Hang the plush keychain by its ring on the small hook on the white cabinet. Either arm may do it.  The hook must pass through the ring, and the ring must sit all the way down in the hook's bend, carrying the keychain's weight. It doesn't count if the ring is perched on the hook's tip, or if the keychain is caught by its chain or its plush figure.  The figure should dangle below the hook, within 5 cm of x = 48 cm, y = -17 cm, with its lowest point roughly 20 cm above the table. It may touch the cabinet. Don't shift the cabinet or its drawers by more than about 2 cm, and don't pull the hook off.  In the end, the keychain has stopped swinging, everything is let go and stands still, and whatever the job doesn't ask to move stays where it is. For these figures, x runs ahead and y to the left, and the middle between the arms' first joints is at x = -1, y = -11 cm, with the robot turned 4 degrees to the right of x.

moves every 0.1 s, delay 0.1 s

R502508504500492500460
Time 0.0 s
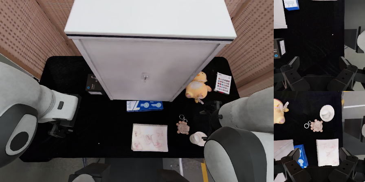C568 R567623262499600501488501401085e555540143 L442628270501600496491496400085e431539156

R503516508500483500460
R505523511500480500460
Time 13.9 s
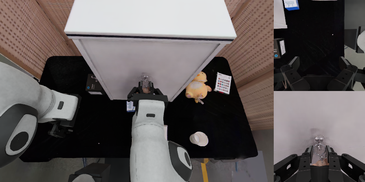C568 R513612302504544590600504493028e517549150 L442628270501600496491496400085e431539156

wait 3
R500502504
R500504508
R500504508
R500503506
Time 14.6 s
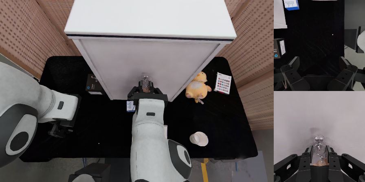C568 R514613304504544590600504493028e516549151 L442628270501600496491496400085e431539156

R499504501
R499506501
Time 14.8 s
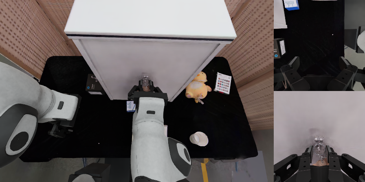C568 R513614304504544590600504493028e516549153 L442628270501600496491496400085e431539156

R500506501
R500506501
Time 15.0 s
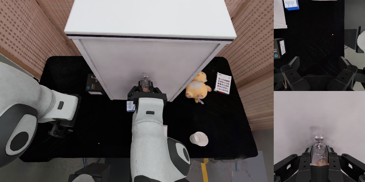C568 R513615304504544590600504494028e515549153 L442628270501600496491496400085e431539156

R500506500
R501507500
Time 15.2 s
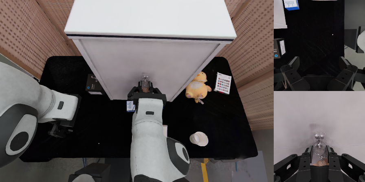C568 R513616304504544590600504494028e514550154 L442628270501600496491496400085e431539156

R501506500
R501502501
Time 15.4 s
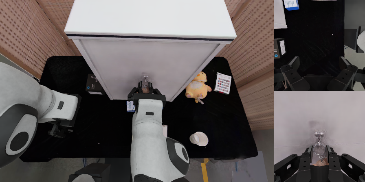C568 R513617304504544589600505494028e513550154 L442628270501600496491496400085e431539156

R500500501
hold
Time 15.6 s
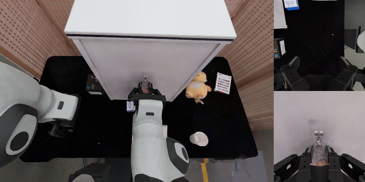C568 R513618304504544590600505494028e513550155 L442628270501600496491496400085e431539156

hold
hold
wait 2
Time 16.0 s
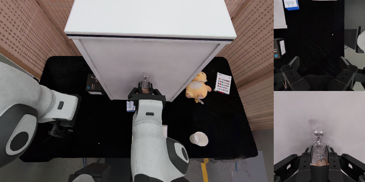C568 R513618304504544590600504493028e513550155 L442628270501600496491496400085e431539156

hold
hold
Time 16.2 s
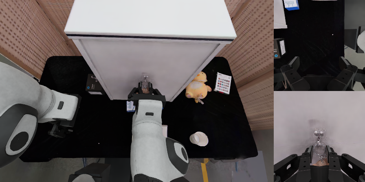C568 R513618304504544590600504493028e513550155 L442628270501600496491496400085e431539156

hold
R500500500500500500530
R500500500500500500530
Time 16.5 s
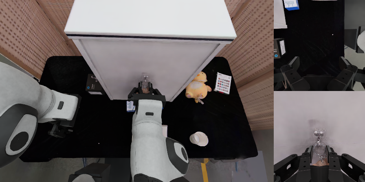C568 R513618304504544590600504493028e512550155 L442628270501600496491496400085e431539156

R500500500500500500530
R500500500500500500521
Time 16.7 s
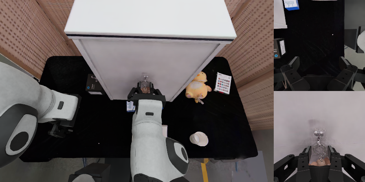C568 R513618304504544590600504493045e512550155 L442628270501600496491496400085e431539156

R501497495499500500512
R502493490
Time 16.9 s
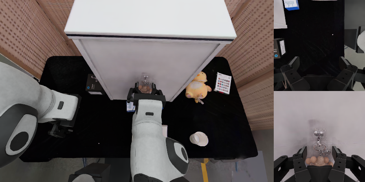C568 R513617304504544590600505493057e513550154 L442628270501600496491496400085e431539156

R504486478496500500500
R506483470494500500500
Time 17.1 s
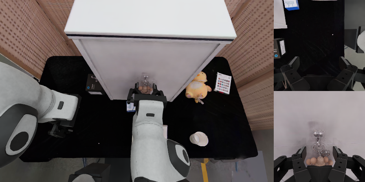C568 R514615300505545589600504493057e518549148 L442628270501600496491496400085e431539156

R507480465492499500500
R507480466493499500500
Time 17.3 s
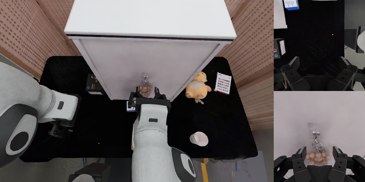C568 R515610293504550586600504493057e528549139 L442628270501600496491496400085e431539156

R506489480496500500500
R502498493
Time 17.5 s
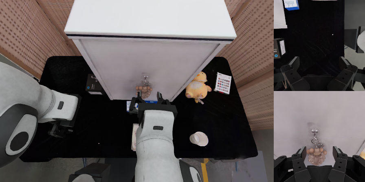C568 R516607288504553585600504493057e535550133 L442628270501600496491496400085e431539156

R502504503
R501502503
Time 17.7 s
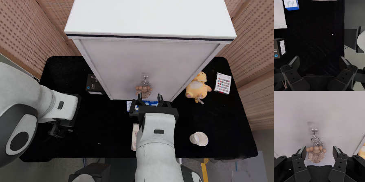C568 R517607288504553585600504492057e537550131 L442628270501600496491496400085e431539156

hold
hold
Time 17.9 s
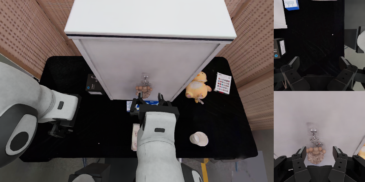C568 R516607289504553585600504492057e536550132 L442628270501600496491496400085e431539156

hold
hold
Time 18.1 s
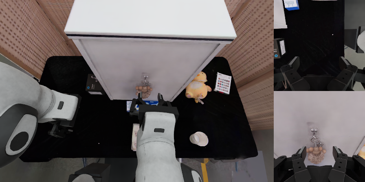C568 R516608289504553585600504493057e536550132 L442628270501600496491496400085e431539156

hold
hold
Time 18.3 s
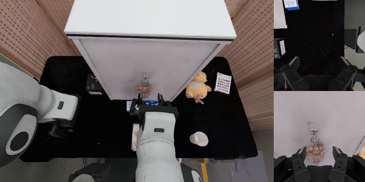C568 R516608289504553585600504493057e536550132 L442628270501600496491496400085e431539156

hold
hold
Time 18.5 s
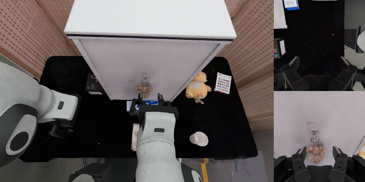C568 R516608289504553585600504493057e536550132 L442628270501600496491496400085e431539156

hold
hold
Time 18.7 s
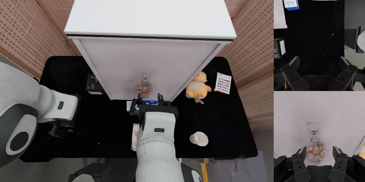C568 R516608289504553585600504493057e536550132 L442628270501600496491496400085e431539156

hold
hold
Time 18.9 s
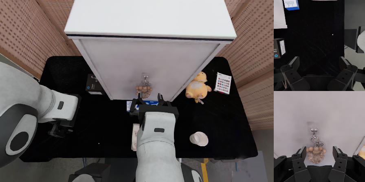C568 R516608289504553585600504493057e536550132 L442628270501600496491496400085e431539156

hold
hold
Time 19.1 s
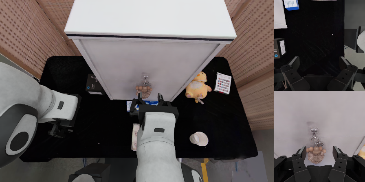C568 R516608289504553585600504493057e536550132 L442628270501600496491496400085e431539156

hold
hold
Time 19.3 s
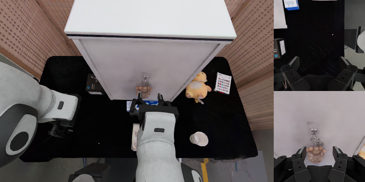C568 R516608289504553585600504493057e536550132 L442628270501600496491496400085e431539156

done
